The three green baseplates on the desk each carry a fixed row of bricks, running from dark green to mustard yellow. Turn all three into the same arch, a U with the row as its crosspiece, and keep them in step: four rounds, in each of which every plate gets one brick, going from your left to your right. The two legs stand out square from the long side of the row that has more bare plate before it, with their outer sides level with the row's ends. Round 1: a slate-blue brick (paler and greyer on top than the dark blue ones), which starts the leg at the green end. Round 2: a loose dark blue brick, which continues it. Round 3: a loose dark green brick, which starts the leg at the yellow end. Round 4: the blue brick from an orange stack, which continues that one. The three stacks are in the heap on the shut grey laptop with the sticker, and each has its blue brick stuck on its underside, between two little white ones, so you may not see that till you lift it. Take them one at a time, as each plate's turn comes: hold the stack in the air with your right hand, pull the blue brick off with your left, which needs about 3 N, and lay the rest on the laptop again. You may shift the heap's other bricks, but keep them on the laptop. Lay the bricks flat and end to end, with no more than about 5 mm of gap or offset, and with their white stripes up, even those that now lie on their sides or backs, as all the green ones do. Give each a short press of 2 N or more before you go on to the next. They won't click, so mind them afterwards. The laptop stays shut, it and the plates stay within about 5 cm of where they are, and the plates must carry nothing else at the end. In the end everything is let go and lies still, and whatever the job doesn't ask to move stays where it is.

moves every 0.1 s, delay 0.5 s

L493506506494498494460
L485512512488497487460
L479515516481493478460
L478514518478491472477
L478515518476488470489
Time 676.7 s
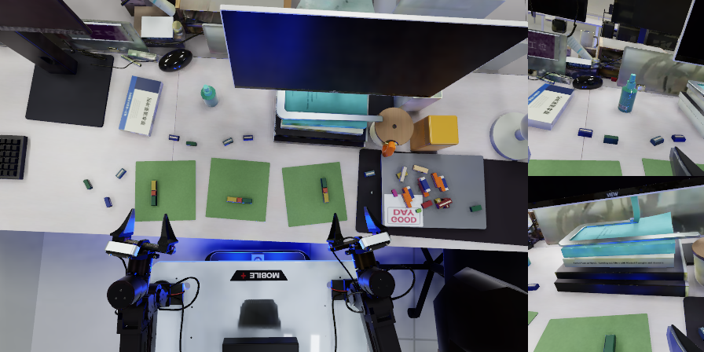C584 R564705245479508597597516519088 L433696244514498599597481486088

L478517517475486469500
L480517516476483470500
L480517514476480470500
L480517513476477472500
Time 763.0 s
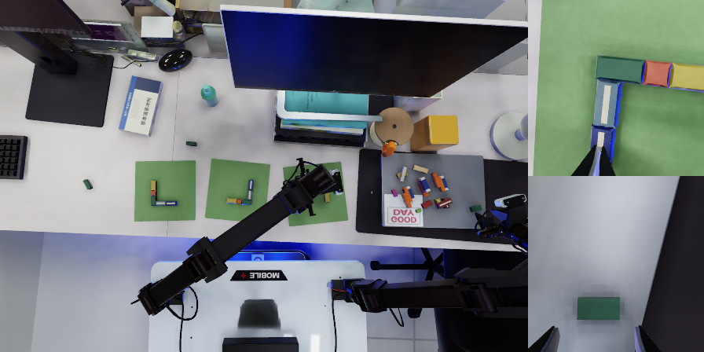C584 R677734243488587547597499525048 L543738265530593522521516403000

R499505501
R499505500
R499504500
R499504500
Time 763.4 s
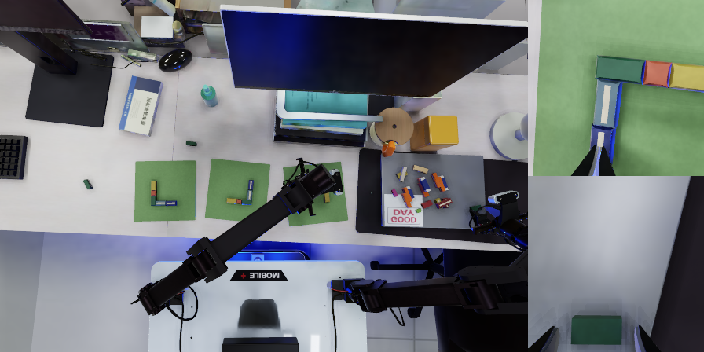C584 R677737245488587548597499525048 L543738265530593522521516403000

R499503500
R500502500
hold
hold
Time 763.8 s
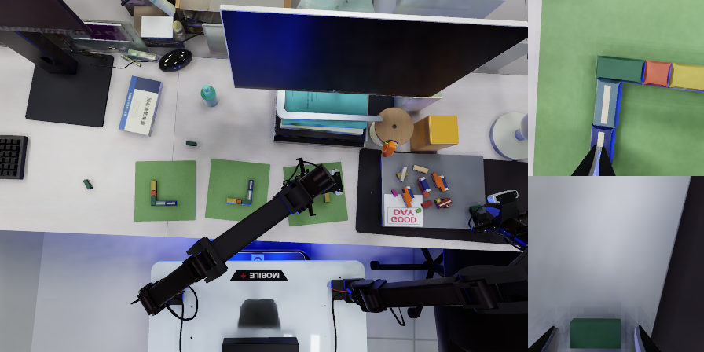C584 R677737245488587548597499525048 L543738265530593522521516403000

hold
hold
R500500500500500500460 L496491498500499499528
R500499500500500500460 L492483495500497497528
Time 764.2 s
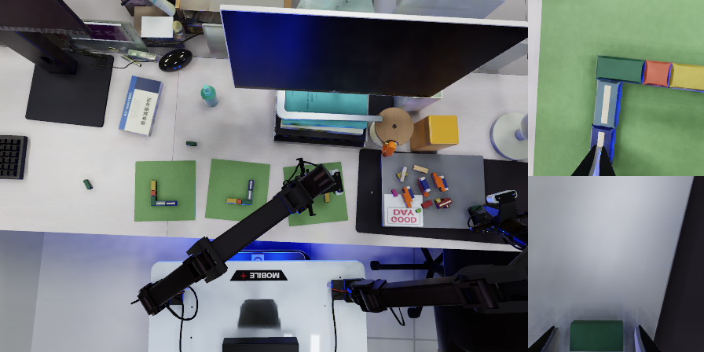C584 R677738245488587547597500525048 L543738265530593522521516403000

R500499500500500500466 L485476492500490490520
R500500500500500500471 L481474490500485485500
R498489497500500501471 L478474489499479478500
R496478495500501501471 L478474488498477474500
R472468494501502506490 L477473488497474469500
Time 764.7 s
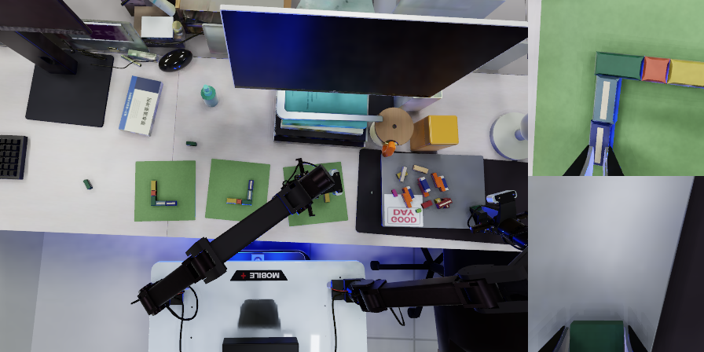C584 R677738245488587547597500525030 L541736264530593522522515404025

R450461495502504510490 L476472487496473466500
R432466500501505515490 L475472487494474463500
R427476503500506517490 L476472487492475461500
R424483503499506519490 L475472487491477460500
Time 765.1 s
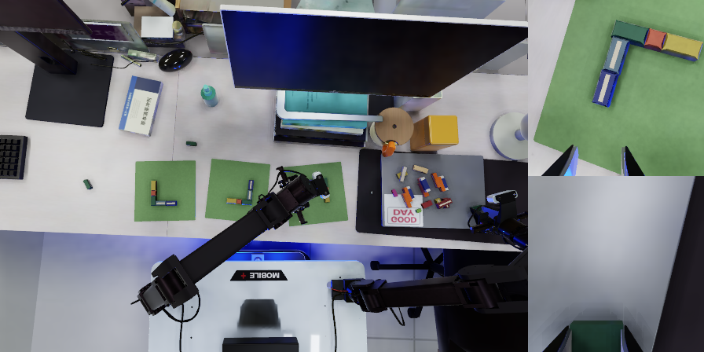C584 R676737245487587547597501525030 L532728259540587528543510410028

R425483503498507520490 L474471486491480459500
R425483504495507522490 L471469485490483458500
R425483504493506523490 L470468484489485457500
R424483502490506524490 L466464482489489457500
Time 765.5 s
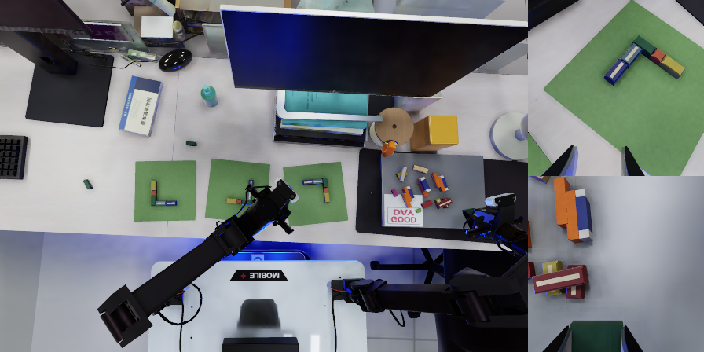C584 R654724243476584548597517519030 L519718252562566543571478433028

R424483501488506525490 L462461480489492456500
R424483501485506524490 L470464486491495465500
R424484501482505524490 L481470491493499474500
R424483501479505523490 L493484496496501486500
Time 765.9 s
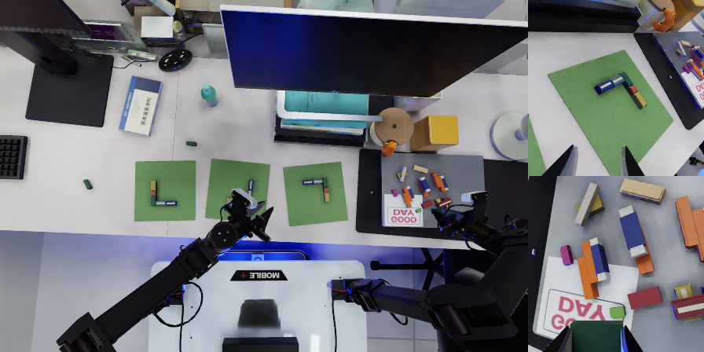C584 R626718244459579545591541511030 L507708246575537554563436456028

R424484501477504522490 L499495497498501494500
R425483500475503520490 L501501498
R425483500473503518490
R426483500471502515490
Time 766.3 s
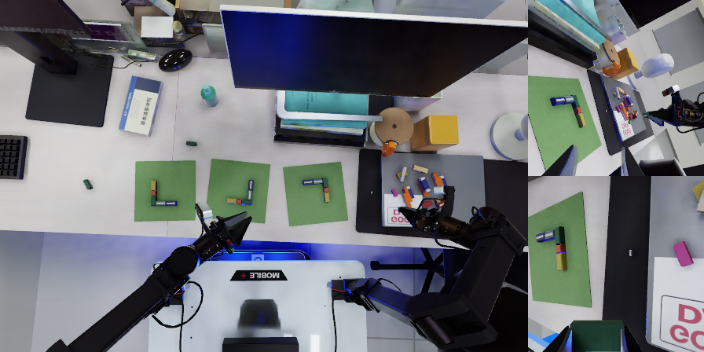C584 R598712245439572534576565497030 L495695241580508559531410470028

R426484501470502513490
R427484502470501510490
R428484503470500509490
R428484503471500506490
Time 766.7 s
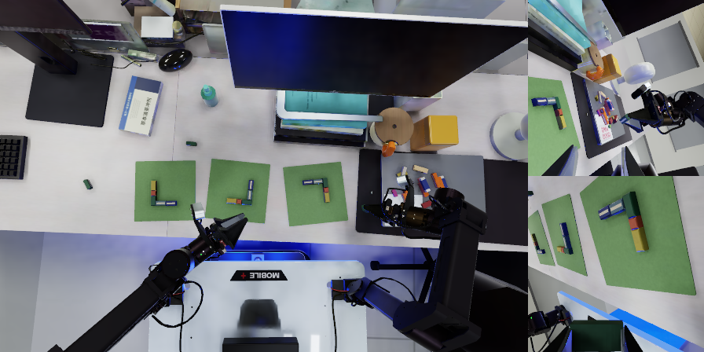C584 R569707245423563514558577474030 L494694240581506559527408472028

R428484503472499504490
R427484503474498502490
R427485503475498500490
R441487502480499499490
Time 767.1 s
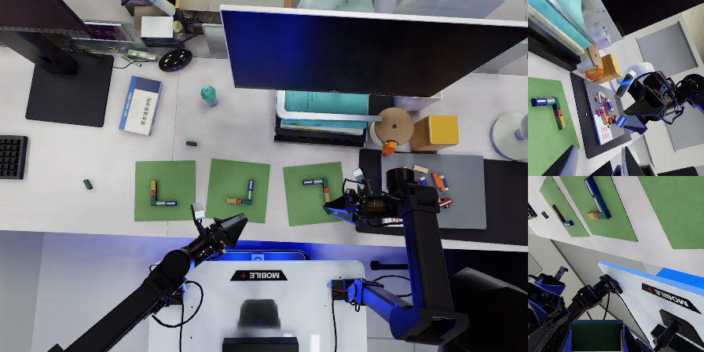C584 R540701245416553490550569448030 L494694240581505559526408472028

R456490502485500499490
R478494502492501500490
R492497502496501501490
R499498501
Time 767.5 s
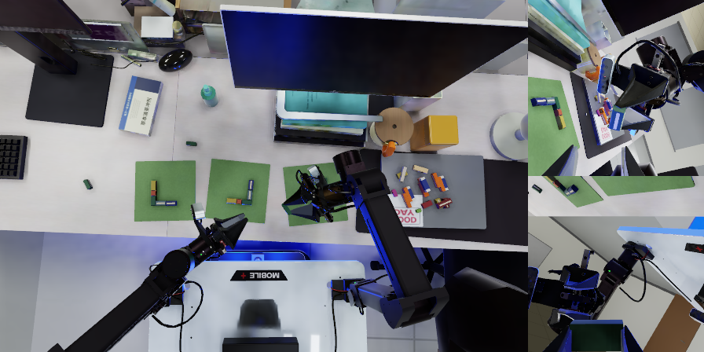C584 R516697245416546472552553433030 L494694240581505559526408472028

R500498501
R499498500
R499498500
hold
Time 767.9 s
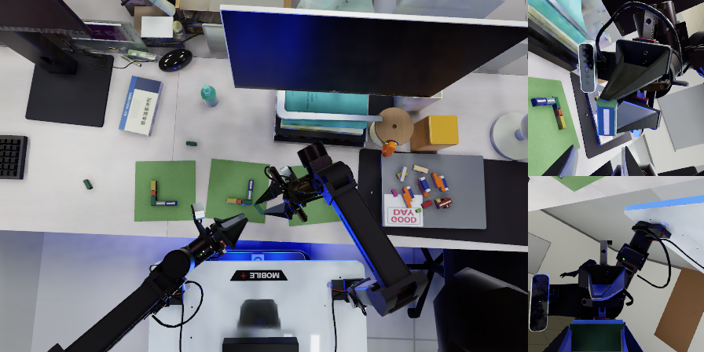C584 R501694245417542464553541426030 L494694240581505559526408471028

hold
hold
hold
L506499504501501500500
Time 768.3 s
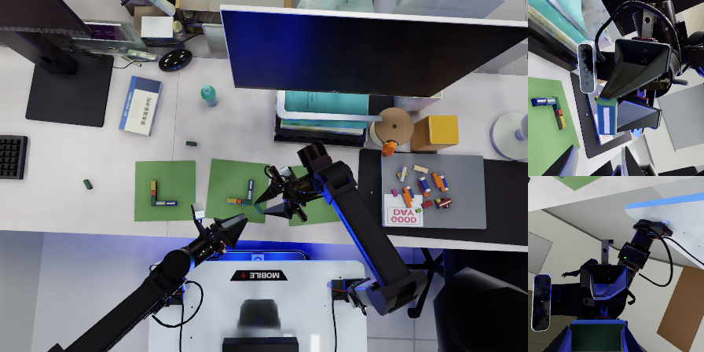C584 R501694245417542464553540425030 L494694240581505559527408471028

L512498508501501499500
L515496511
L516494512502501497500
L513495510
L510495508
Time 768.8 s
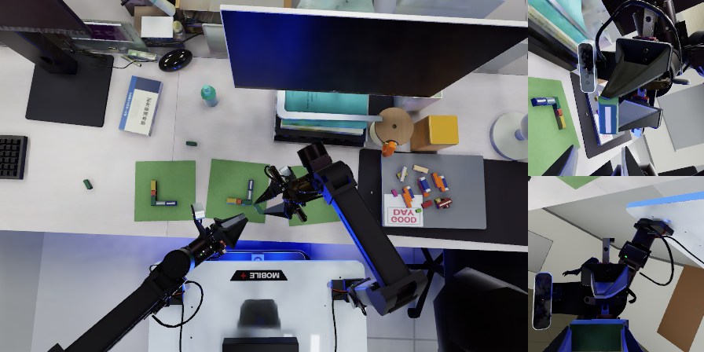C584 R501694245416541464553540425030 L495695240581506559527408472028

L507495505
L505497504
L502497503
L500497502
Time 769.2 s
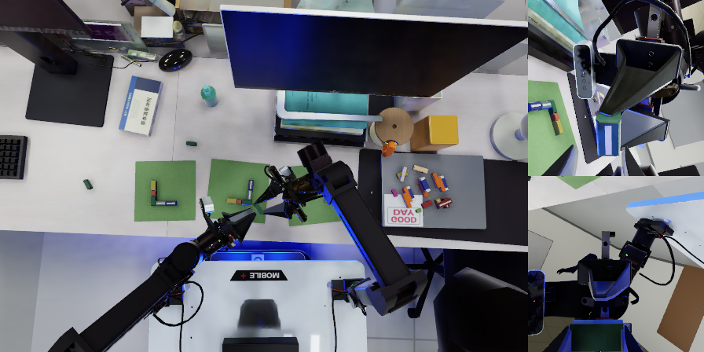C584 R501694245416541464553541425030 L501695244582504557526408470028

L500497502
L500498502
L500498502
L499498501
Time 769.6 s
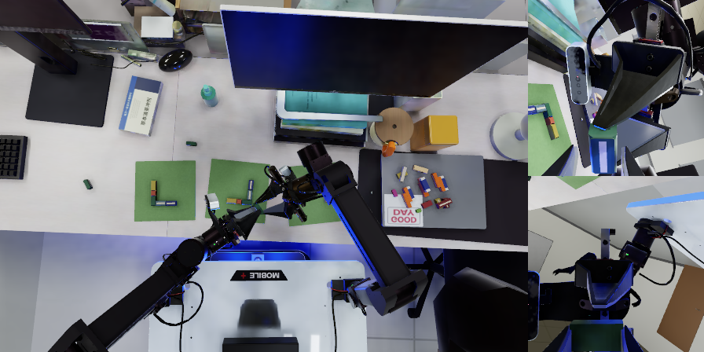C584 R501694245416541464553541425030 L503694245582503557525408470028

hold
hold
hold
L500500500500500500473
L500500500500500500473
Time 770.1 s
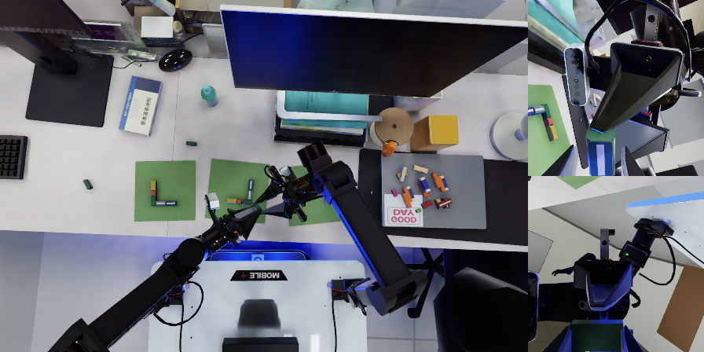C584 R501694245416541464553541425030 L503694246582503557524408470028

L500500500500500500486
L500501500500500500487
L500501500500500500487
L500500500500500500487
R500500500500500500515
R500501499500500500515
